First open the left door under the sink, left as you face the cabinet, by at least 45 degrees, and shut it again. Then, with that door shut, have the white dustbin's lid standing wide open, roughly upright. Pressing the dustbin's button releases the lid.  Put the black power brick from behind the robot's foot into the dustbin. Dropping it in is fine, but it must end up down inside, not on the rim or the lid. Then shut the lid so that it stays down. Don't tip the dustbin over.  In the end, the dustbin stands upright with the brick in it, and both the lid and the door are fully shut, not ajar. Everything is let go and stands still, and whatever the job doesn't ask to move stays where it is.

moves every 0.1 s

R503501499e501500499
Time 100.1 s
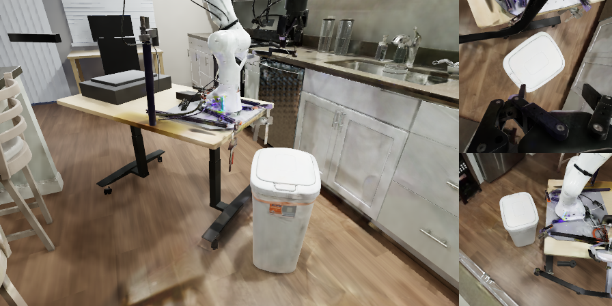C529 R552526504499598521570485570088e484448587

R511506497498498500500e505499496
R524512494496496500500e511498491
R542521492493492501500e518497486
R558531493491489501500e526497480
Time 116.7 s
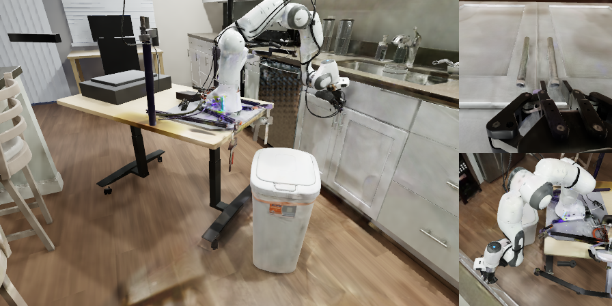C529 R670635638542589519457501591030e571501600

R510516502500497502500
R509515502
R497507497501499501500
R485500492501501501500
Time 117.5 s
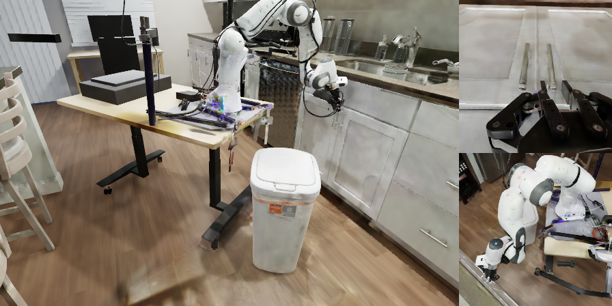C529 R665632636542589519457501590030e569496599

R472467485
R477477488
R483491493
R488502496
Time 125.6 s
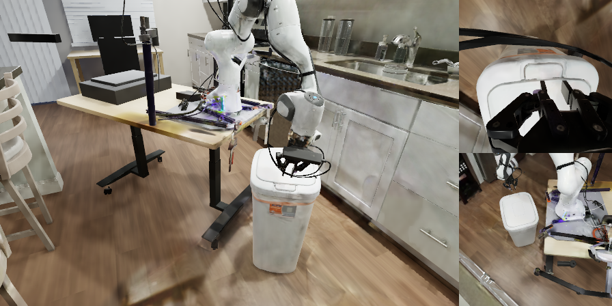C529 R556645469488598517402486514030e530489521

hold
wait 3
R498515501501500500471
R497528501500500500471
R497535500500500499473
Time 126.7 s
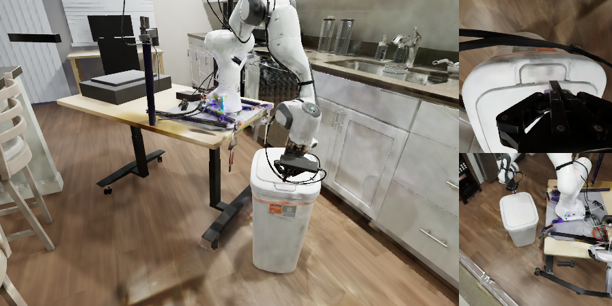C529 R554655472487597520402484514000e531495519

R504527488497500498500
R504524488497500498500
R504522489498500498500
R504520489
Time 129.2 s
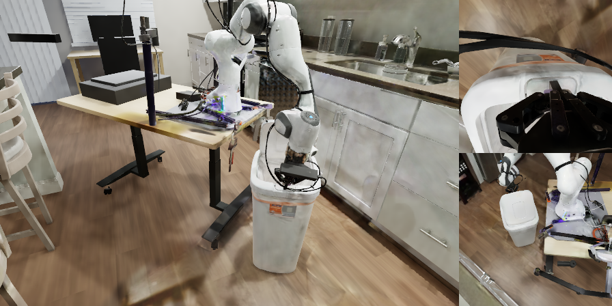C529 R555662469488598517402486514000e532502516

R500511500
R500510501
R500500500
hold
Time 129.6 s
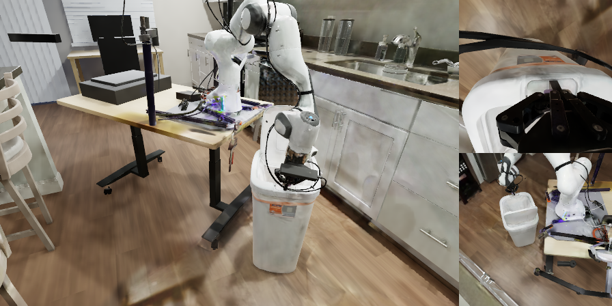C529 R555662468489598517402486514000e532503516

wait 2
R498481500
R497462498
R490440501500505500500
R482421506500510500500
R480431512501509501500
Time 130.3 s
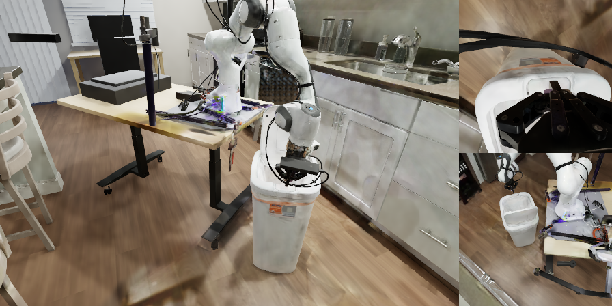C529 R555652465490599514402488519000e530495518

R472433523501515501500
R466438531501521501500
R460440536500526501500
R457438537498528501500
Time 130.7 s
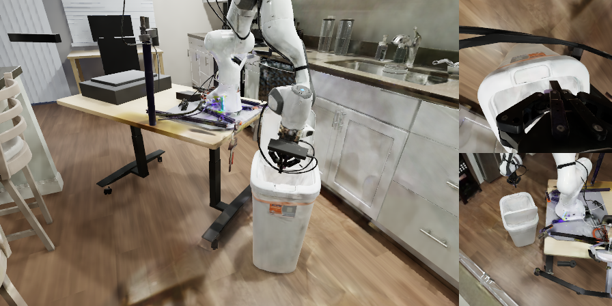C529 R547638468492599515408487537000e525482524

R457437537497528500500
R458436537496529500500
R460437537495529500500
R460437537495530499500
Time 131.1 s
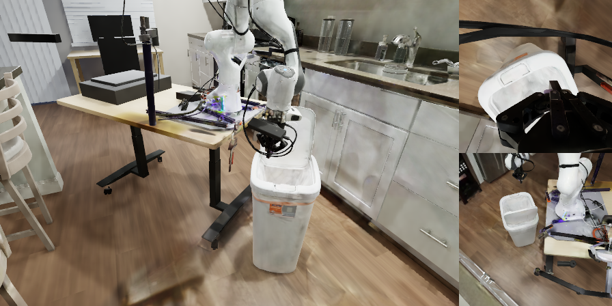C529 R534624474494599513422487561000e518468535

R462438537495530499500
R463439538495529499500
R464440538495529499500
R464441539495529498500
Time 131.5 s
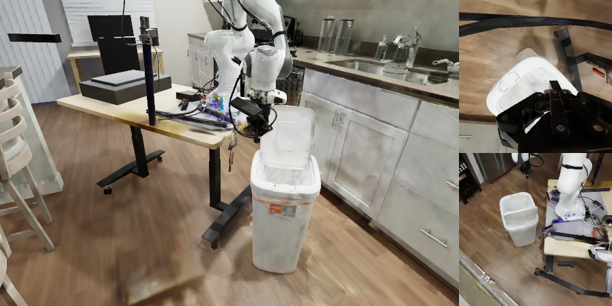C529 R522610480496600509443491582000e510457548

R464442540496529499500
R464443542497529499500
R464444543498529499540
R463444543498528498540
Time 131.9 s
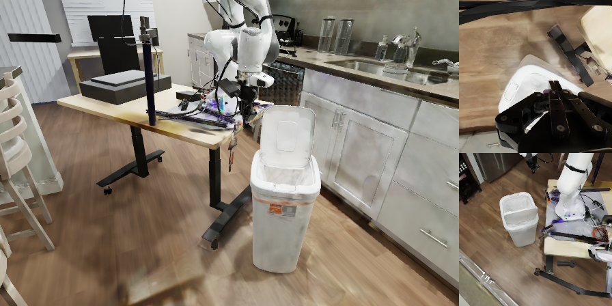C529 R511597486497600505469494595007e500450565

R461445543498528498540
R461446544498529498540
R461448544498529498540
R462450544498529498540
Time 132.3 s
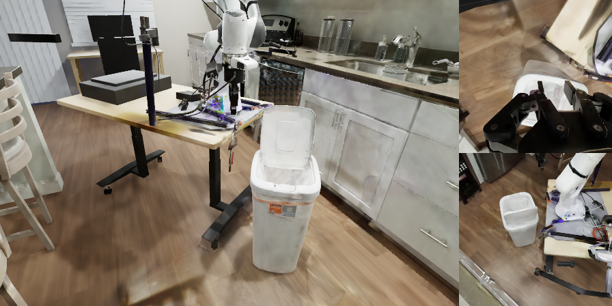C529 R498584494498600504497496600043e491448585

R462452544498528498540
R462454544498528499540
R463456545498528499533
R463458545499528499524
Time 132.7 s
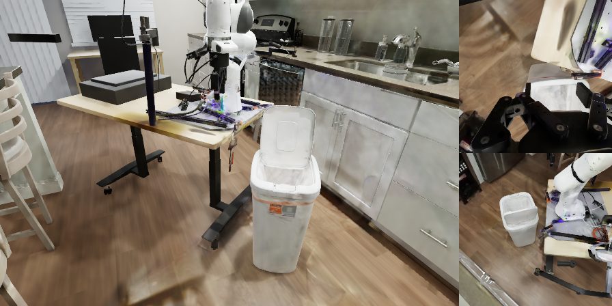C529 R484572502499600504526496596078e490451605

R464460545499528499515
R465461545499528499506
R468465544499526499500
R471468542499524500500
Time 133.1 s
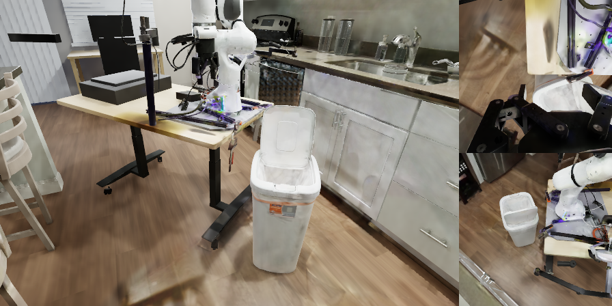C529 R473562511500600504549496587089e493456620

R479475536499520500500
R480477536499519499500
R480478537500520499500
R482480534500518499500
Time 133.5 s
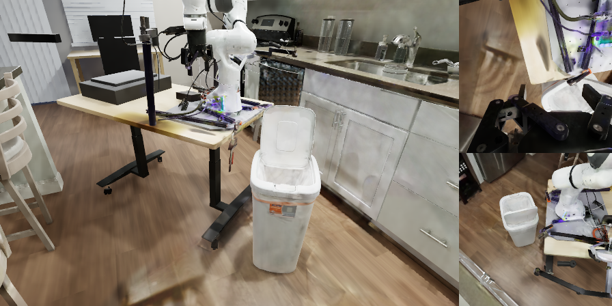C529 R463555520501600504568497573089e501461629

R481479535500519499500
R479479537499519499500
R482481535499517499500
R482482538499518498500
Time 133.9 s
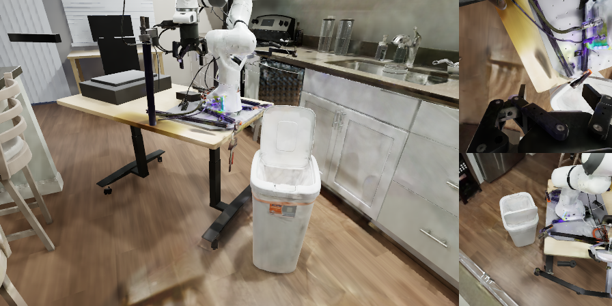C529 R455550529501600504581497559089e508465633

R482482540499519498500
R485484537499518498500
R485485540499519498500
R485486542499519498500
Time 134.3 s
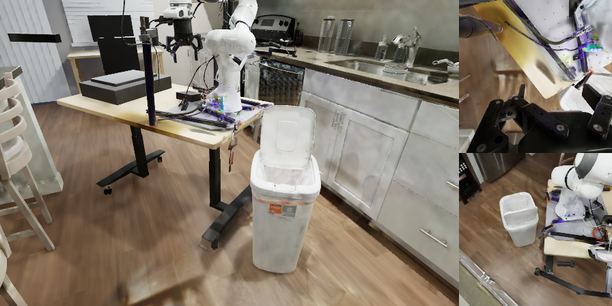C529 R448546539502600503591497542089e515468635

R488487539499517498500e520521515
R488488541499518498500
R489489542499519498500
R492490538499517498500
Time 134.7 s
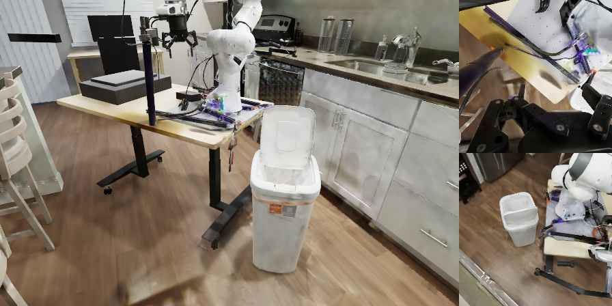C529 R441544550502600503597497523089e521471636

R492492541499518498500
R493493544499519498500
R495494540499517498500
R496495542498518498500
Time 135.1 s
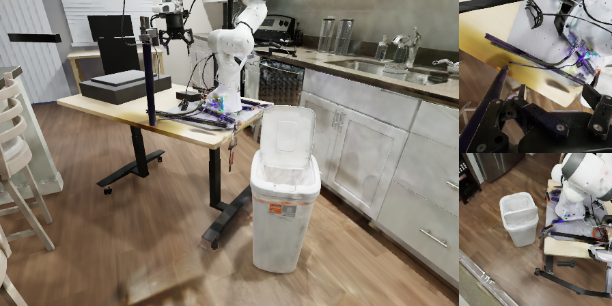C529 R436542561503600503600497504089e528473634

R497496541498518499500
R499497540498517499500
R502498528498511499500
R504498523498509498500
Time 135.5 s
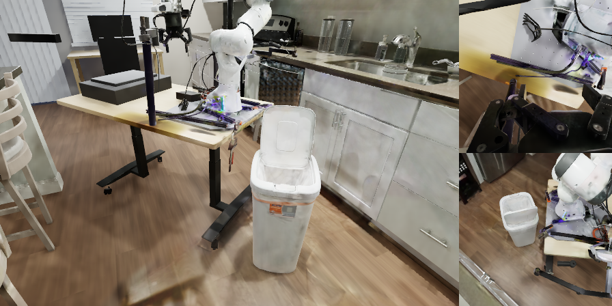C529 R433542572503600502599497488089e534475632

R505498520498508498500
R504498519498508498500
R504498518498507498500
R505498515498506498500
